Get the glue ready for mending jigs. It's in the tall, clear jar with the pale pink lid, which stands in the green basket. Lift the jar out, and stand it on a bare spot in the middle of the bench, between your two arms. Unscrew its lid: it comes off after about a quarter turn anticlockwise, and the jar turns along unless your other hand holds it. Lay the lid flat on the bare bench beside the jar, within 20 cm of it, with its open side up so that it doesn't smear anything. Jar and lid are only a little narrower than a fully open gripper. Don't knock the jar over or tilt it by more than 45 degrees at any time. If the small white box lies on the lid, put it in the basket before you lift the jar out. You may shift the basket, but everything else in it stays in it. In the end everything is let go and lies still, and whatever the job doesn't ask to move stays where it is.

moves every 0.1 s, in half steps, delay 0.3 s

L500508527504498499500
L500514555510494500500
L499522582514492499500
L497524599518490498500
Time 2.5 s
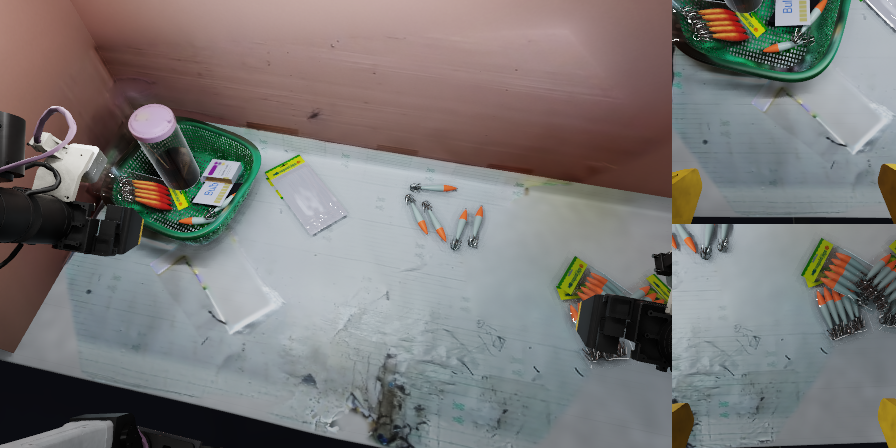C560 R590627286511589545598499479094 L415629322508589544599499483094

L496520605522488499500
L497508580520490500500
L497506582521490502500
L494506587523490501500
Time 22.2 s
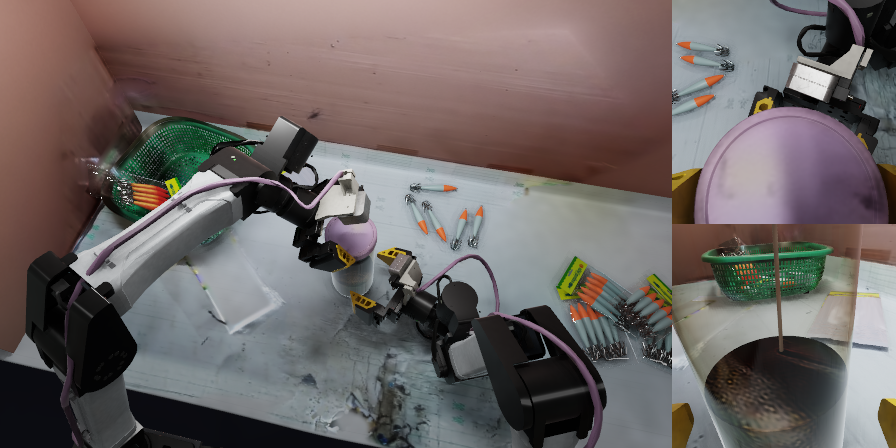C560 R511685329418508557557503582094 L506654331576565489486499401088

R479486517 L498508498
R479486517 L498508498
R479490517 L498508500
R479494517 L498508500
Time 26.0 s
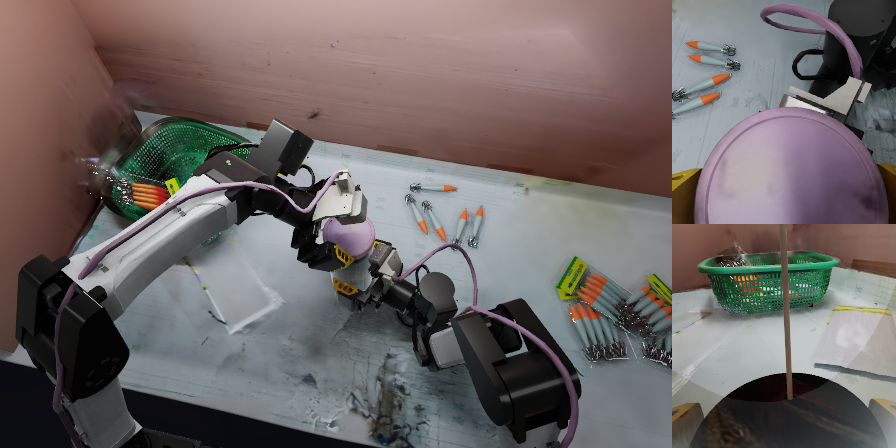C560 R503684334418505556557501582083 L505654331577564493491501400088

R505498505 L505502513495436503490
R505498505 L503502514497434503490
R503498505 L501502512497436503490
R503498505 L500502510498436502490
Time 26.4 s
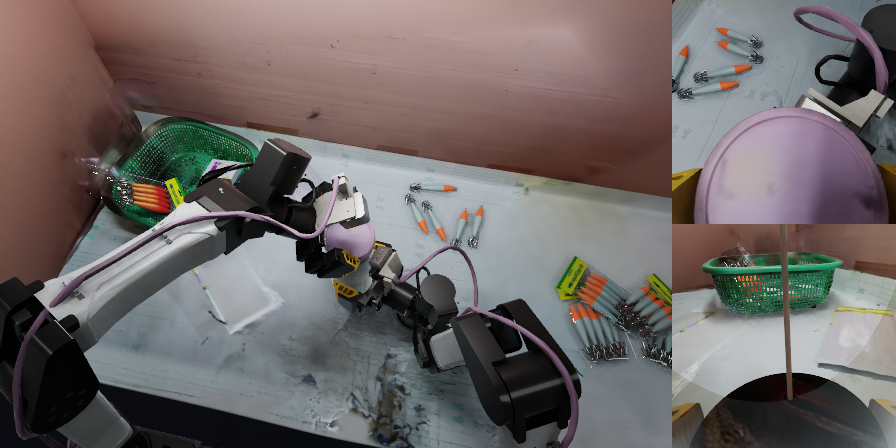C560 R503684333417505556556501583083 L505654331576564511514500401088

R503498505 L498502511500438502490
R503496505 L498500509500438502490
R501496506 L495500507502440502490
R501496504 L495500505502440502490
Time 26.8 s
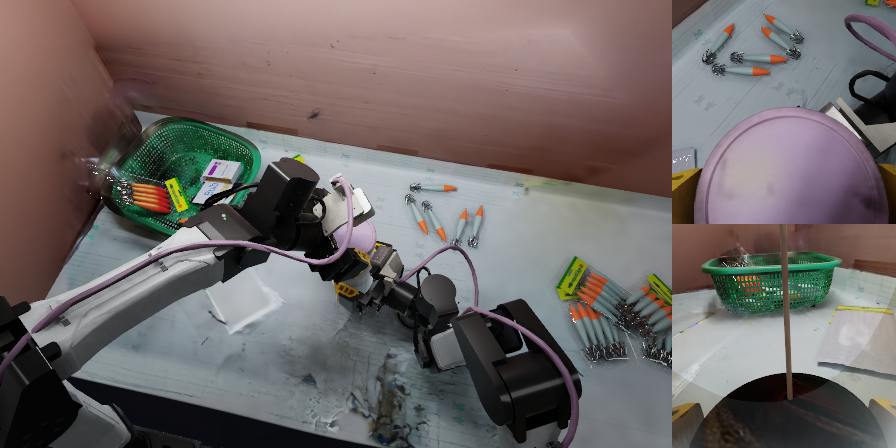C560 R504684333417505556556502583083 L506654332569565532544498410088

R501496504 L493498504502442502490
R501498504 L493496504503442503490
R501498504 L493494504503442503490
R501498504 L495488505503442503490
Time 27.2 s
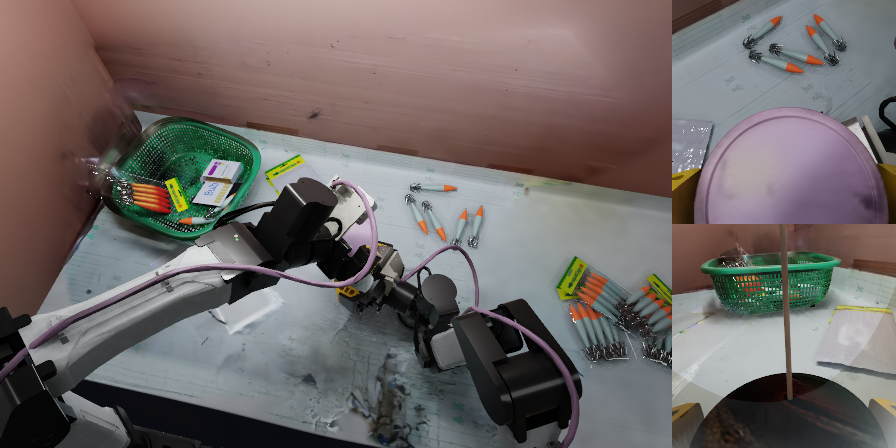C560 R504684333417505556556502583083 L506654332556566551568498427088

R501498504 L495486505503442503490
R501498504 L495484503503444505490
R501498504 L495478503505444503490
R499498504 L494474501504446499490
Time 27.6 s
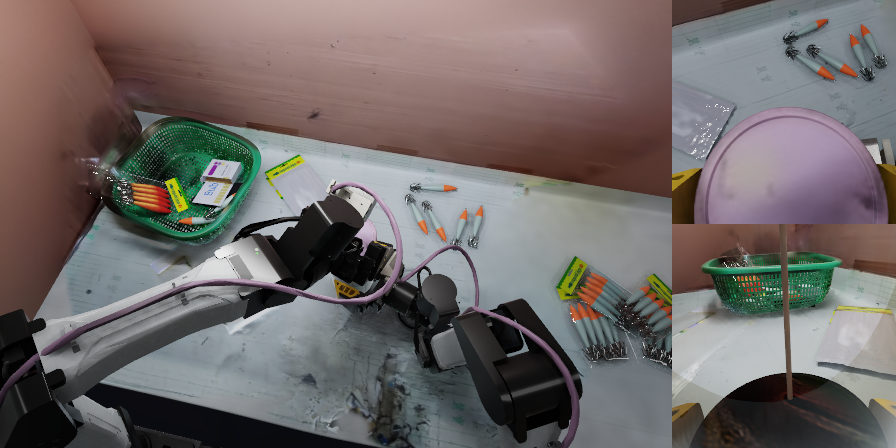C560 R504684333417505556556502583084 L505654333539566564587498450088

L494470499504456499490
L496464499503468495490
L498460498503478495490
L502454498503484495490
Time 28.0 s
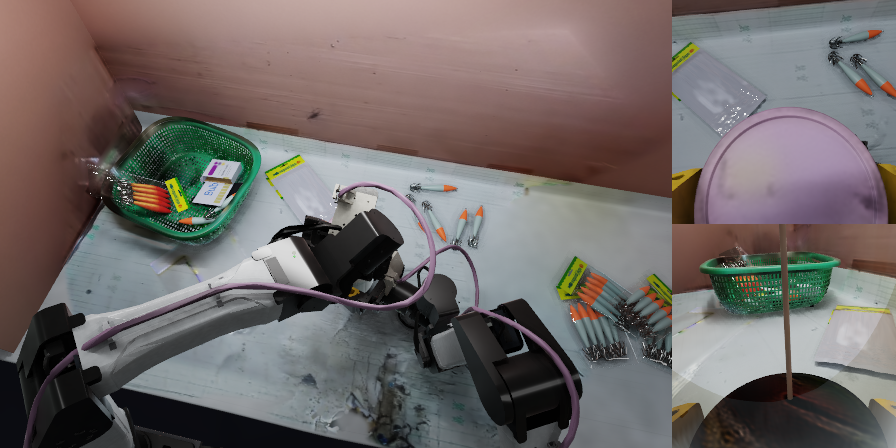C560 R504684333418505556557502582084 L504654333516566573597503477088

L503448497503486495490
L505444497505488497490
L505444497509494496490
L505444497512500497490
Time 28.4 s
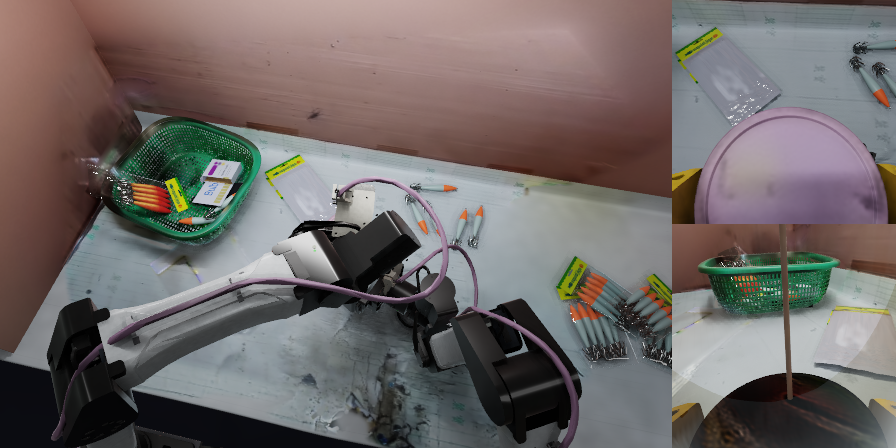C560 R504684334418505557557501582084 L504654333505568573600502491088

L505444497512504497490
L508444498512506497490
L510444498512506497490
L510444500512506497490
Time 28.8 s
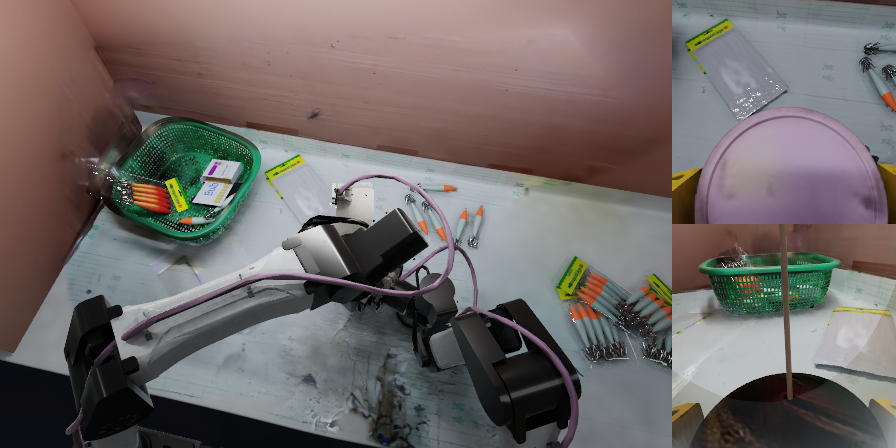C560 R503684334418505556557501582084 L503654333501569572600501498088

L508448500512506497490
R502510498 L509456502509506496490
R501518496493500497490 L507466503507504496490
R501522496491500498490 L505470503507504494490
